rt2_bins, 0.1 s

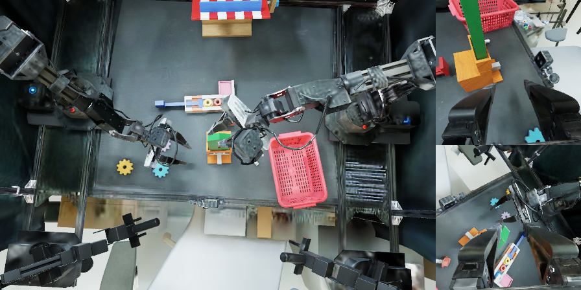R -159 -8 307, -30 74 -61, 56 65 51, 31. L -179 88 107, -26 -84 -47, -96 24 10, 42. Camera -311 -21 1048, 18 1 -98, 6 -100 0

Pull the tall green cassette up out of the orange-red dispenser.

0 115 118 114 131 142 128 123 130 125 124 112 126 141 58
